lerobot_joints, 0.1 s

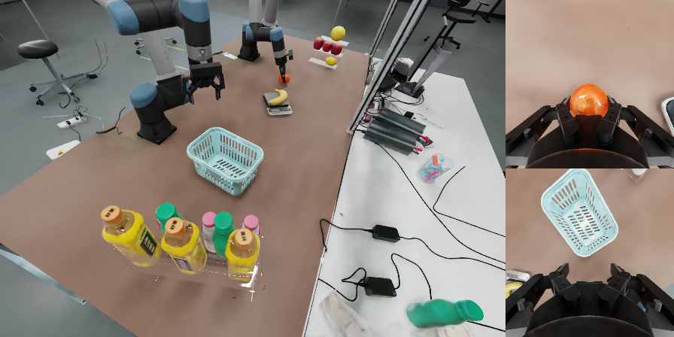R joints -204 -116 116 -90 -90 17, 330 -535 309, -1 0 -100, -66 -75 1, 85. L joints -240 -79 136 -152 -71 -79, 393 283 41, 33 11 -94, 33 -94 1, 68. Camera 755 -1085 759, -23 59 -78, 90 43 7
{"right_j1.pos": -204.2, "right_j2.pos": -116.1, "right_j3.pos": 116.5, "right_j4.pos": -89.9, "right_j5.pos": -90.4, "right_j6.pos": 17.1, "right_grip.pos": 100, "left_j1.pos": -239.8, "left_j2.pos": -78.7, "left_j3.pos": 136.3, "left_j4.pos": -151.8, "left_j5.pos": -70.5, "left_j6.pos": -78.7, "left_grip.pos": 80}

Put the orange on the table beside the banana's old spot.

{"right_j1.pos": -204.2, "right_j2.pos": -116.1, "right_j3.pos": 116.5, "right_j4.pos": -89.9, "right_j5.pos": -90.4, "right_j6.pos": 17.1, "right_grip.pos": 100, "left_j1.pos": -239.6, "left_j2.pos": -77.6, "left_j3.pos": 136.4, "left_j4.pos": -152.8, "left_j5.pos": -70.5, "left_j6.pos": -78.6, "left_grip.pos": 40}
